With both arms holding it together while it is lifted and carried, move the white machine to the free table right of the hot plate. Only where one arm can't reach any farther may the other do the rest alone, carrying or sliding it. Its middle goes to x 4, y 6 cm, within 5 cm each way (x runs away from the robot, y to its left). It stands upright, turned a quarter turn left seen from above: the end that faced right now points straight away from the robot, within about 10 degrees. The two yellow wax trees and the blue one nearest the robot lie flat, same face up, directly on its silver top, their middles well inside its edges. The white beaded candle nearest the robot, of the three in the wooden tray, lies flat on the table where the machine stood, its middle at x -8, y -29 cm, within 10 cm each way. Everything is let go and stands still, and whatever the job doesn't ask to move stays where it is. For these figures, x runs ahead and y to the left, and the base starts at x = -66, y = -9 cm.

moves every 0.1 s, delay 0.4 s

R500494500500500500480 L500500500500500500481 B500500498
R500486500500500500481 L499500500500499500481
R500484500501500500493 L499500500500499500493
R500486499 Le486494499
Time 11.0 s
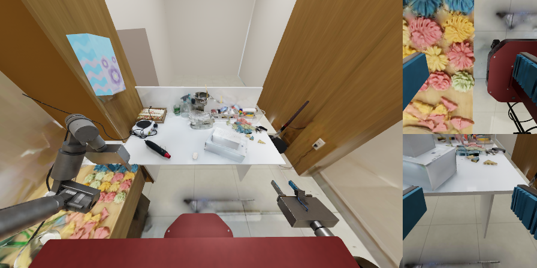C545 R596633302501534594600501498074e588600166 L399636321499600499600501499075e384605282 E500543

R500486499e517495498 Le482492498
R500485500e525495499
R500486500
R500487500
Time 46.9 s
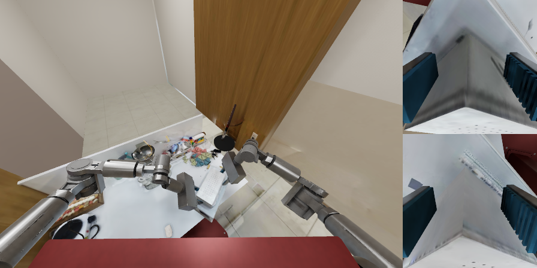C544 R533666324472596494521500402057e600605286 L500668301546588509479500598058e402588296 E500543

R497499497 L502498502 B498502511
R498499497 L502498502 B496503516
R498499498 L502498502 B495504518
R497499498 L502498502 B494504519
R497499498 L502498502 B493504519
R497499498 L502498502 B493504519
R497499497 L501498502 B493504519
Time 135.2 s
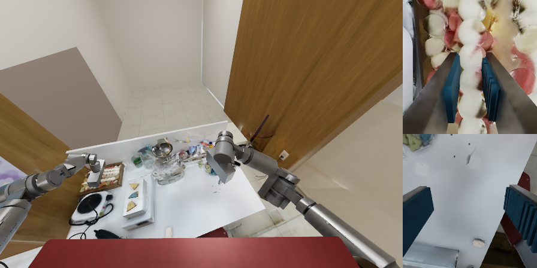C544 R522648316500600500553500415061e575595291 L325701332457590499479491597017e376591287 E500543

L500485501
L500485501
L500488501
L502489501
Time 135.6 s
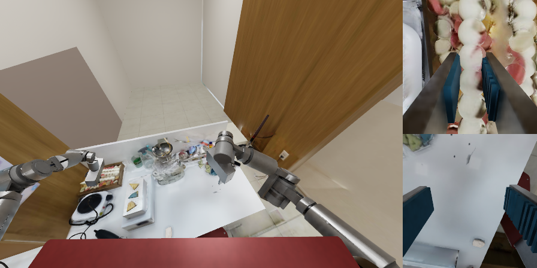C544 R522648316500600500553500415061e575595291 L326695332457590498479492597017e373581290 E500543

L504487501
L504486501
L504486501
L505486501
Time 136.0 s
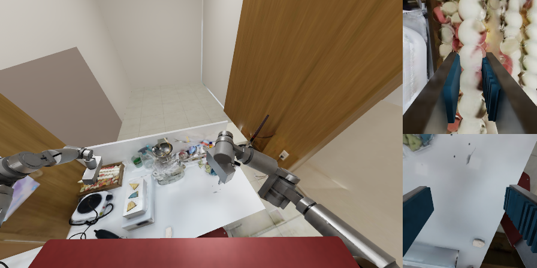C544 R522648316500600500553500415061e575595291 L326690332457590498479492597017e372573291 E500543

L505486501
L504489501
L504489501
L505487501
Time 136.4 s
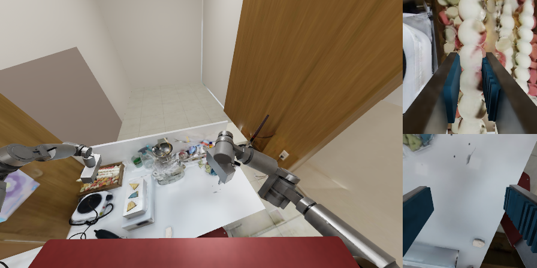C544 R522648316500600500553500415061e575595291 L328685332457590498479492597017e371567293 E500543

L505486501
L505486501
L505486501
L505487501
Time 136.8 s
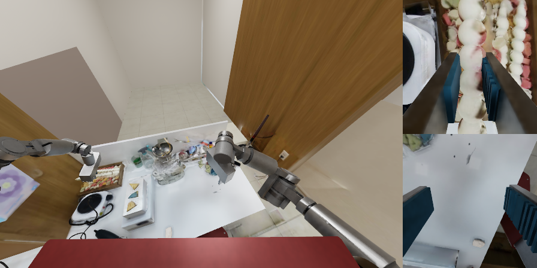C544 R522648316500600500553500415061e575595291 L330680332457590499479492597017e371561293 E500543

L505489501
L505488501
L505487500
L505487500
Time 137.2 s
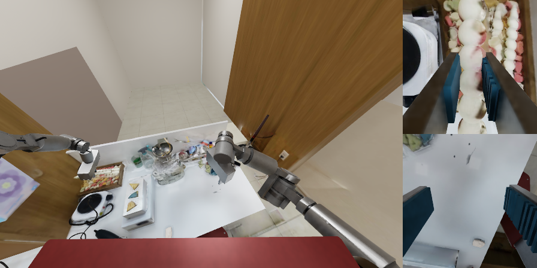C544 R522648316500600500553500415061e575595291 L331675332458591499479491597017e371555293 E500543

L505486501
L505486501
L505486501
L504489501
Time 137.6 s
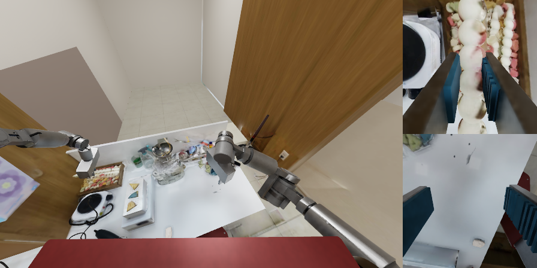C544 R522648316500600500553500415061e575595291 L334669332458591499479491597017e372549293 E500543

L505489501
L505487500
L505486501
L505487501
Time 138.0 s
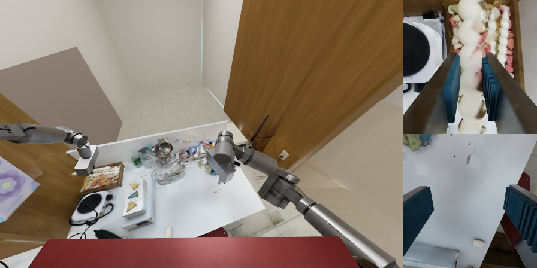C544 R522648316500600500553500415061e575595291 L336664332458591499479491597017e372545293 E500543

L506486500
L505486500
L504488501
L504489501
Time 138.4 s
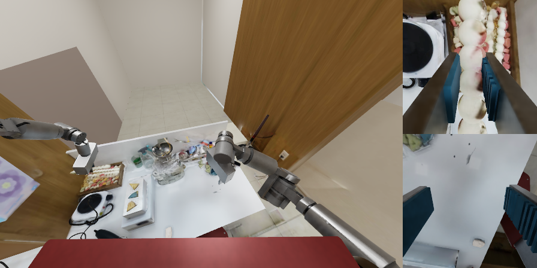C544 R522648316500600500553500415061e575595291 L338658333458591499479491597017e373540292 E500543

L505488500
L506486501
L505486501
L505487500
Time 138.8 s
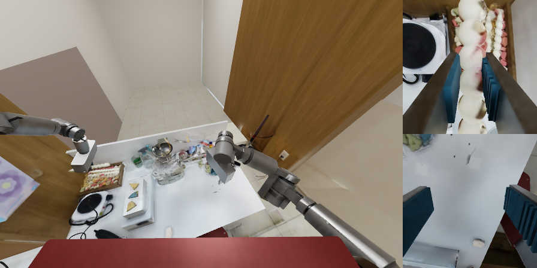C544 R522648316500600500553500415061e575595291 L340653333458591499479491597017e374535292 E500543

L506487500
L505488501
L502494501
hold
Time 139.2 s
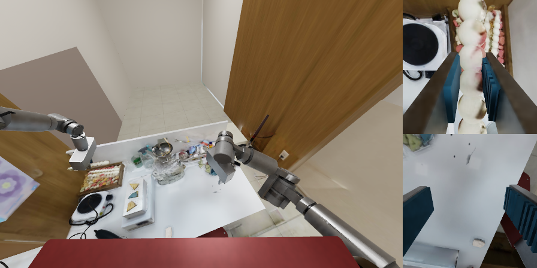C544 R522648316500600500553500415061e575595291 L342648333458591499479491597017e375531290 E500543

hold
hold
L510500503501502500490e504498501
L539500511501507498490e514494504
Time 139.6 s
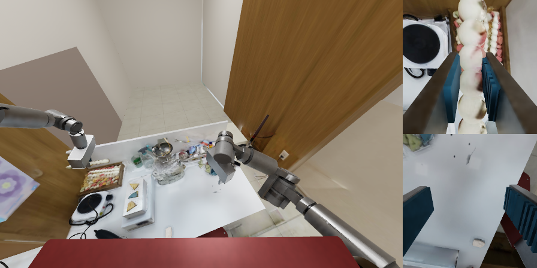C544 R522648316500600500553500415061e575595291 L343644333458591499479491597017e376528290 E500543

L575501516501515495490e526491507
L607503511501521492490e537487508
L629505495500526491490e546486507
L637507471498530491490e551488506
L629509444494532492490e553491503
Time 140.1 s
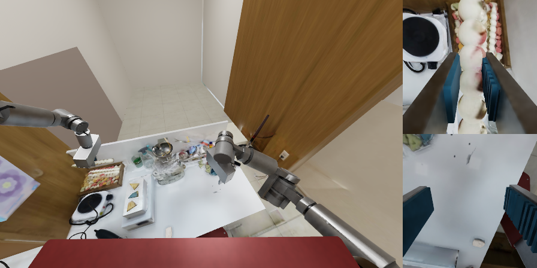C544 R522648316500600500553500415061e575595291 L355644335459591503486491599017e381526291 E500543

L613510422491532492490e553494500
L587510411490529494490e549496497
L559507414490524496490e541499495
L535504428491519498490e532500495
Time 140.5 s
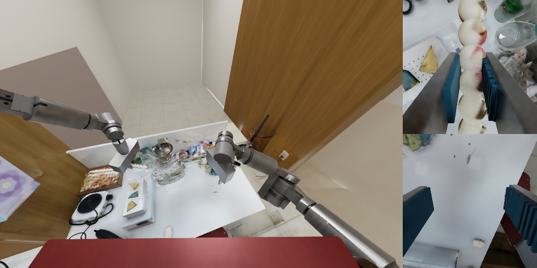C544 R522648316500600500553500415061e575595291 L403646332474596514518491598017e397522294 E500543

L516502456495511499490e518500497
L505501484498504499490e506500499
L501500498
hold
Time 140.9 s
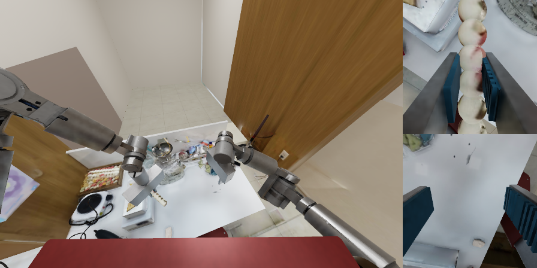C544 R522648316500600500553500415061e575595291 L444650294489599507559501581017e418520293 E500543

hold
hold
L501501500500502500490e502501500
L504505502500507500490e502505503
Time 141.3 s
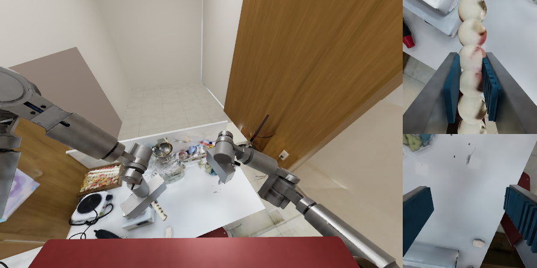C544 R522648316500600500553500415061e575595291 L447651286490599504564503576017e422520292 E500543

L507510504500512499490e501513507
L511515505500517498490e500519510
L515520507500522498490e500526512
L518524507501526498490e501531513
L522527508502528497490e501536512
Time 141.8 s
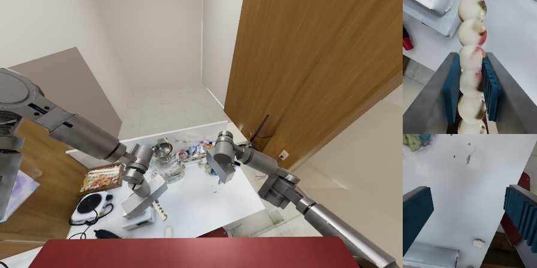C544 R522648316500600500553500415061e575595291 L448652287491599505569503572017e423522293 E500543

L526530508502530496490e500540511
L529532507503531496490e500544509
L531533506505531496490e501547507
L533532506507530496490e501547503
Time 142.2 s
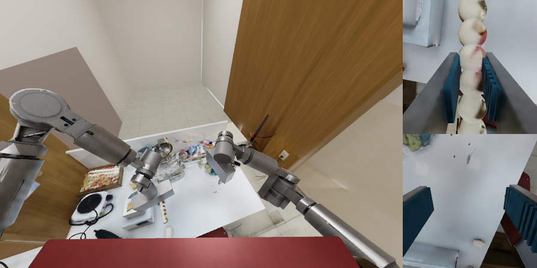C544 R522648316500600500553500415061e575595291 L453660290495600508587501549017e423531298 E500543

L534531505508529496490e500548500
L533530503508527496490e499547497
L531527503509525497490e500545494
L528525502509522498490e500542491
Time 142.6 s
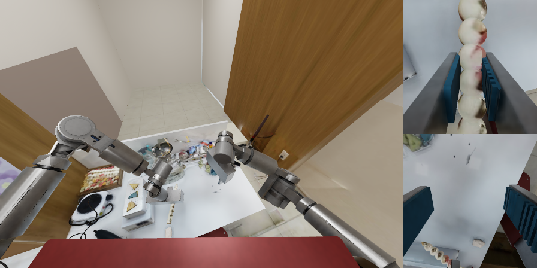C544 R522648316500600500553500415061e575595291 L467675295507599515600493498017e422552302 E500543

L526522500509519498490e500538490
L522519500509517498490e500533489
L518516499508514499490e500528489
L513512498506511500490e500523490
